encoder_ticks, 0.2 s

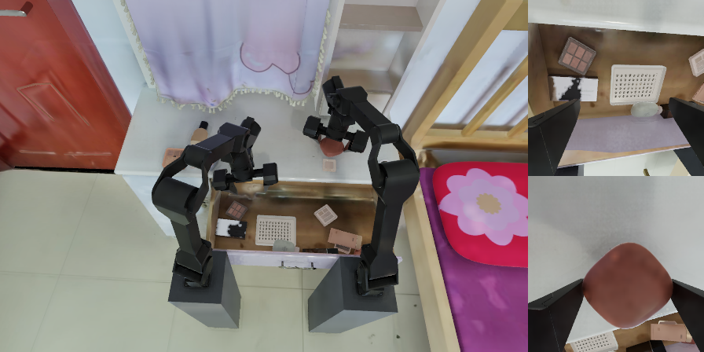R joints 13 116 92 -59 4 32, 406 -146 66, 15 -4 -99, -33 -94 -1, 74. L joints -19 98 60 -54 12 -23, 251 103 31, -10 -19 -98, 8 -98 18, 85. Camera -193 48 876, 51 2 -86, 4 -100 1
2201,3365,3098,1379,2092,2414,74,1828,3164,2732,1436,2187,1785,85

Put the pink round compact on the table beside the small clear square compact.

2158,3475,3227,1371,2078,2306,34,1683,3146,2666,1482,2194,1599,85
